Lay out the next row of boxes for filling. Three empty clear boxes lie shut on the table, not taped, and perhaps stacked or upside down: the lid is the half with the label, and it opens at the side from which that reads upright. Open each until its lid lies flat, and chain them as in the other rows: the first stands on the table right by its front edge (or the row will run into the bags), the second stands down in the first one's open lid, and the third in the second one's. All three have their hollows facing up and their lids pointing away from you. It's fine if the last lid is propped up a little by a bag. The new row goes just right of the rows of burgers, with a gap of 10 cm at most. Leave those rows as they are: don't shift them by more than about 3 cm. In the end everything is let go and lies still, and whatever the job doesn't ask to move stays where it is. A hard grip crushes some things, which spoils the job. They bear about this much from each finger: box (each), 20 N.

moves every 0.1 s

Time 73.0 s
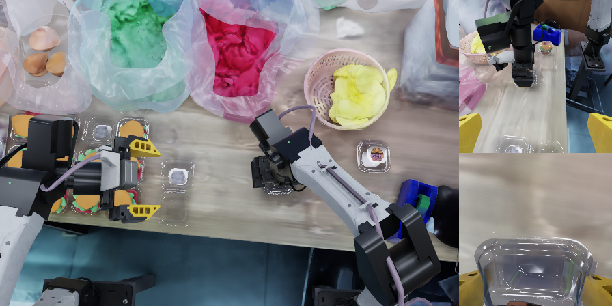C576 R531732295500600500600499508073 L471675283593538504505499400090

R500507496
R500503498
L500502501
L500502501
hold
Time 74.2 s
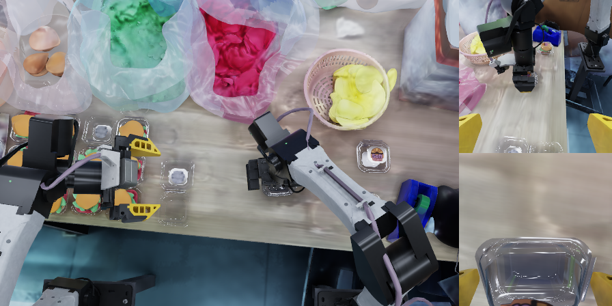C576 R531733294501600499600499508093 L471675283593537504504499400090

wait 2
R500487500
R500474501
R499466502501487501500
R493460510504474504500
R493465510505457505500
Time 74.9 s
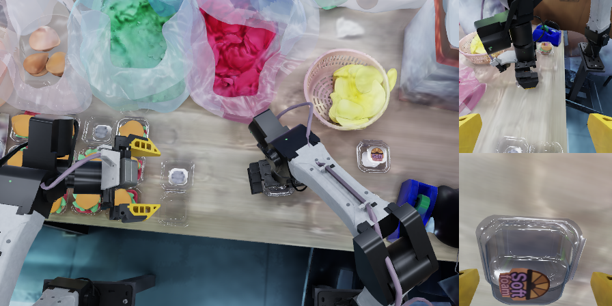C576 R532729292504600494598497520093 L471675283593537504505498400090

R493470510505446505500
R494474508504439505500
R494476508504435505500
R495477508504434505500
R495477508504433505500
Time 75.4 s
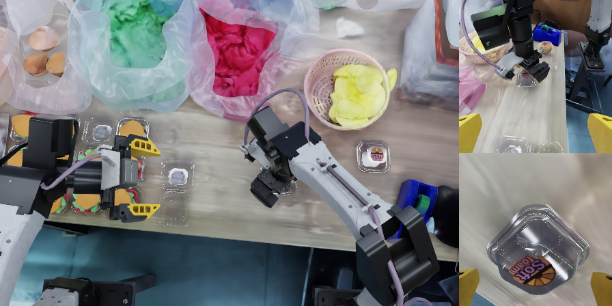C576 R532726292504600494561502579093 L471675283593538504505498400090

R495476508504437505500
R495476508504441505500
R495477508505450505500
R495478507505458505500
R495478507505472504500
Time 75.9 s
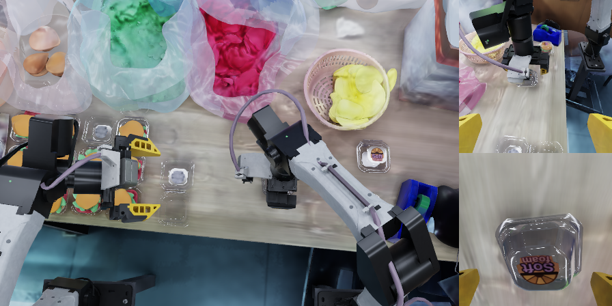C576 R532725293504600494504505600093 L471675283593538504505498400090

R495479507505483504500
R495479507505490504500
R496479507505494504500
R496479507505496504500
R496479507505497504500
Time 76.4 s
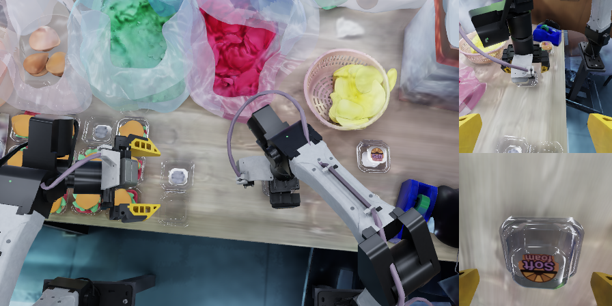C576 R531724293503600496494504600093 L471675283593538504505498400090

R496482507505498503500
R498490504503499502500
R500498501
hold
hold
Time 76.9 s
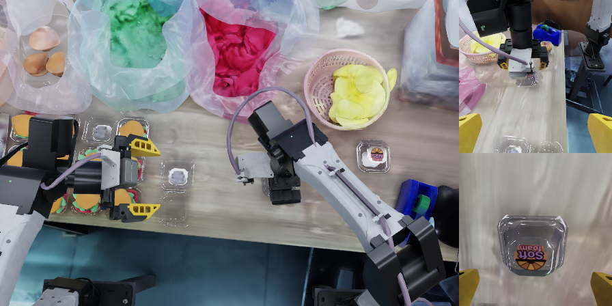C576 R530720295500600500492500600093 L471675283593538504505498400090

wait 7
R501512498
R502523496
R503532494
R505534493497501498500
R504531494497501498500
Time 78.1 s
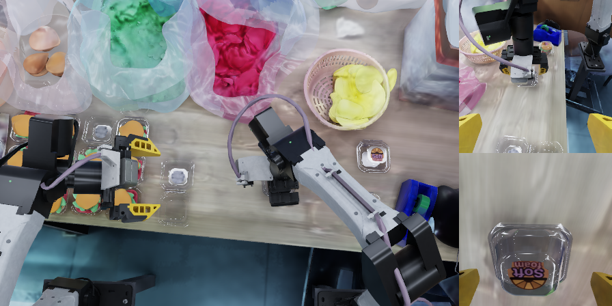C576 R530726295499600502492498600093 L471675283593538504505498400090

R504531494497501498500
R504526493496501497500
R505520493496501497500
R504515494497501498500
R504513494497501498500
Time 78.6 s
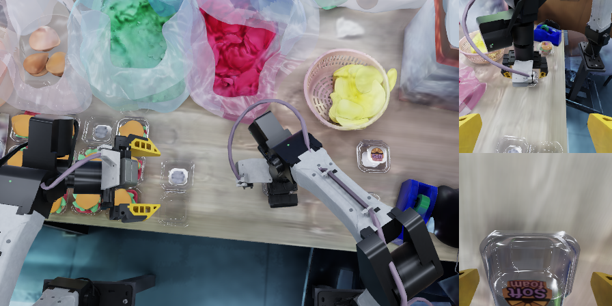C576 R530730294499600502492498600093 L471675283593538504505498400090

R504513494497501498500
R503512495497501498500
R503511496497501498500
R502508497
R501503499
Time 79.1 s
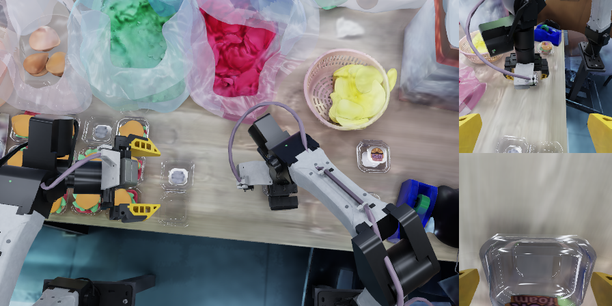C576 R531733293501600499493501600093 L471675283593538504505498400090

R500501500
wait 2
R500500500500500500495
R500500500500500500495
R500500500500499500495
R500500500500499500495
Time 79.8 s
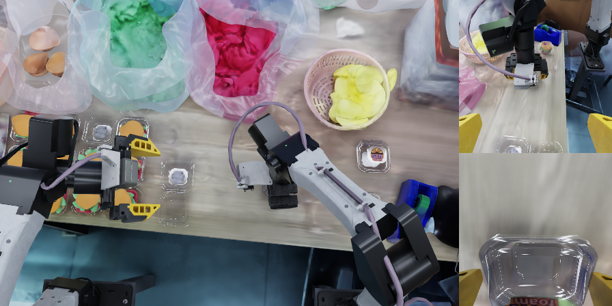C576 R531733293501600499493501600087 L471675283593538504505498400090

R500500500500499500495
R500500500500500500495
R500500500500500500495
R500500500500500500495
R500500500500500500495
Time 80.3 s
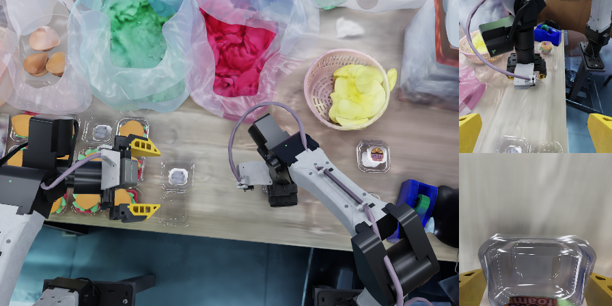C576 R531733293501600499493501600077 L471675283593538504505498400090

R500500500500500500495
R500500500500500500495
R500500500500500500495
R500500500500500500495
hold
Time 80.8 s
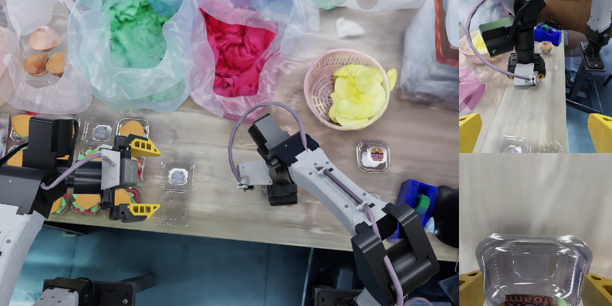C576 R531733293501600499493501600072 L471675283593538504505498400090

hold
R499485501500500500508
R498470502
R489447503502500503500
R477428508505500507500
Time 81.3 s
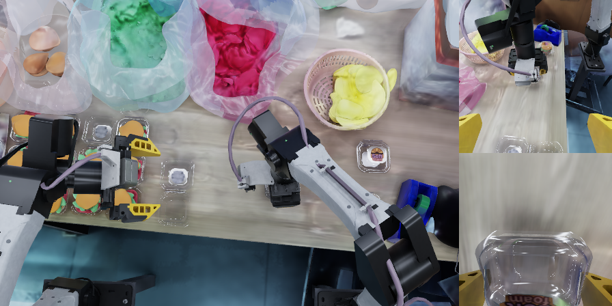C576 R532726291504600493493507600072 L471675283593538504505498400090

R454426501507502514500
R435430494507503521500
R430439483504504522500
R434446476500504522500
R447453477498505519500
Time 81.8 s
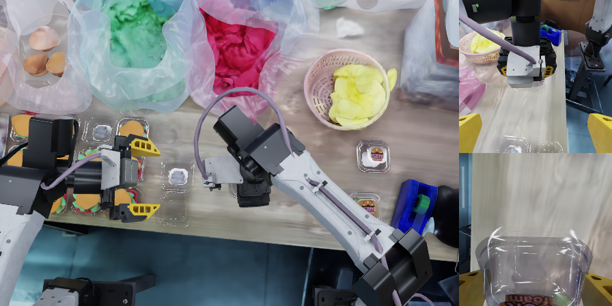C576 R509707288485599499492500600072 L471675283593538504505498400090

R457458479497504516500
R473466486498504514500
R483473492499503514500
R491475495499502515500
R493472496499501518500
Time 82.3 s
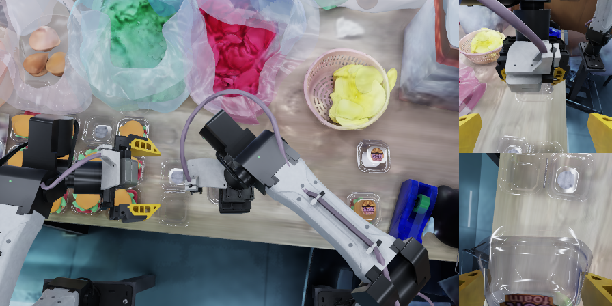C576 R499701285471596497495502600072 L471675283593538504505498400090

R495471494498501521500
R497470496498501524500
R498470495497500526500
R497469493497499527500
R497468492497499529500
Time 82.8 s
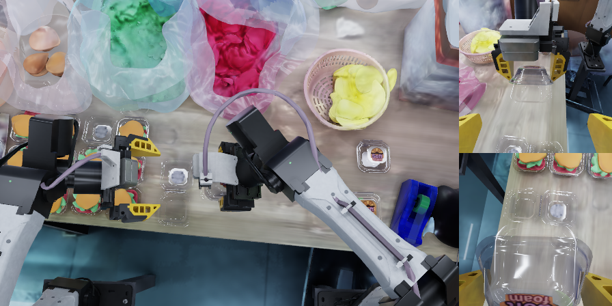C576 R497695286444583498497500600072 L471675283593538504505498400090

R497467491496498529500
R499467490495498530500
R498468489495498530500
R500469488494498530500
R500469487493497529500
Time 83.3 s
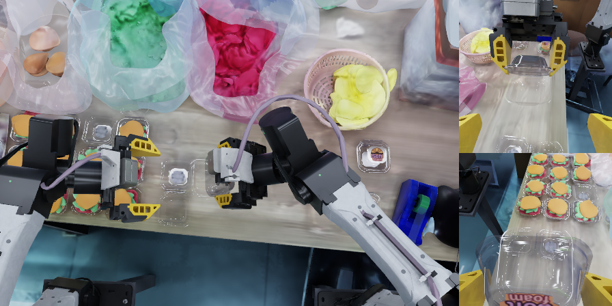C576 R495688287417556500497497600072 L471675283593538504505498400090

R502470488492497529500
R503471487492497528500
R504474486490497527500
R505476486489497525500
R507480487488496523500
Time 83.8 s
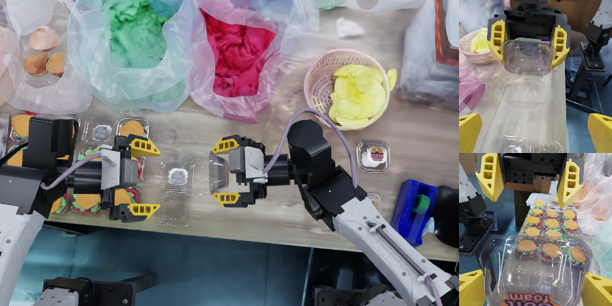C576 R494680287402519499497491600072 L471675283593538504505498400090

R507483488486496521500
R507487490485497519500
R505496494482497515500
R504504498480497511500
R503503502481498510500
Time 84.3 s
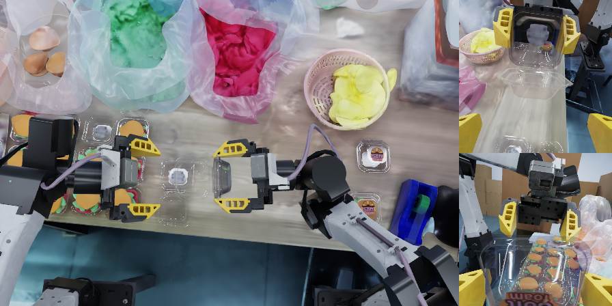C576 R495673283401487494495489599073 L471675283593538504505498400090

R502503503484499505500
R502503504486500501500
R502499504491501500500
R502497504495501501500
R501497504497502501500
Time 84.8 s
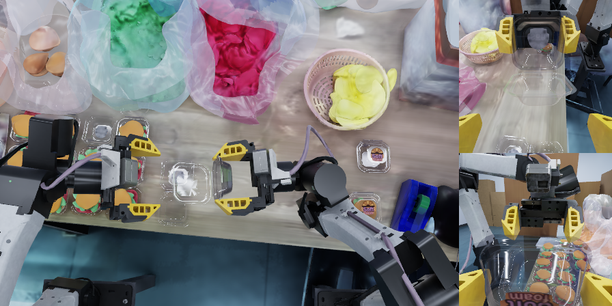C576 R495674283402484493493501600073 L471675283593538504505498400090

R501498504498502501500
R501498504
R501498504
R501499503
R501499502
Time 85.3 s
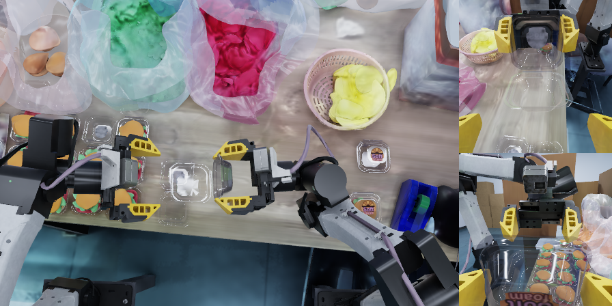C576 R495674284402483494494502600073 L471675283593538504505498400090

hold
hold
hold
hold
hold
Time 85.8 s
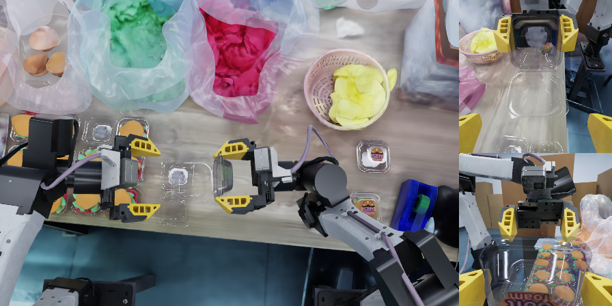C576 R495674284402483495495502600073 L471675283593538504505498400090

hold
hold
hold
hold
hold
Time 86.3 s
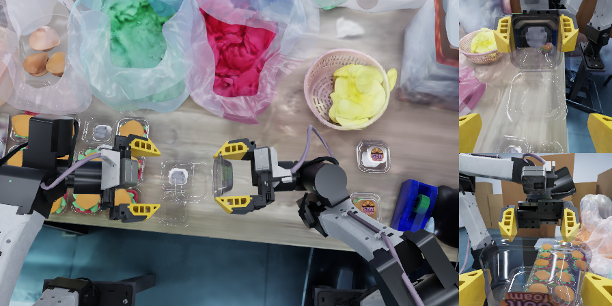C576 R495674284402483495495502600073 L471675283593538504505498400090

hold
hold
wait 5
L506504500499501507500
L511507501497501514500
L518511503496501524500
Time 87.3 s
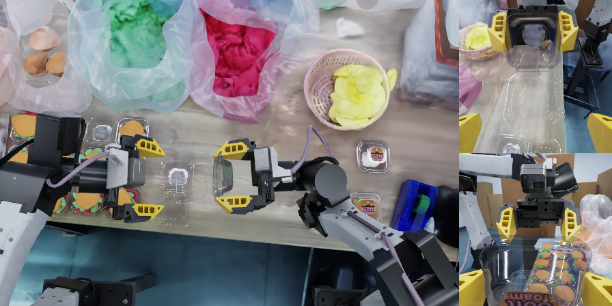C576 R495674284402483495495502600073 L473675282589545501502497400090

L521516505496499531500
L519518506499497534500
L514518507501494534500
L509521509503493526500
L506525511503493519500
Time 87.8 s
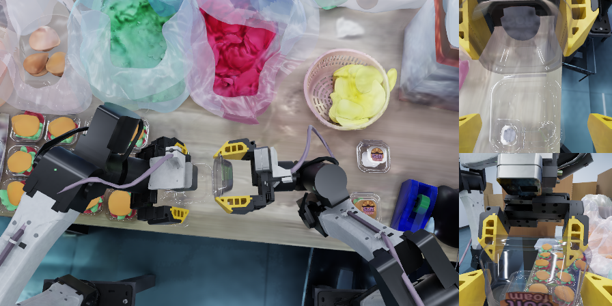C576 R495674284402483495495502600073 L483680282568573498501497400090

L504526510502494512500
L504524507501496507500
L500520502500497505500
L498518498498498504500
L498514498498498504500
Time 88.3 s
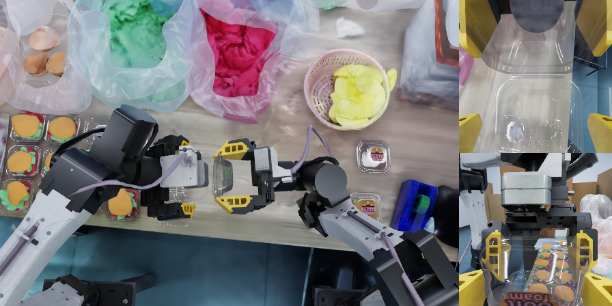C576 R495674284402483495495502600073 L485684284564577503505500400090

L498512498499499503500
L498511498499499503500
L498511498
L498508498
L499504499
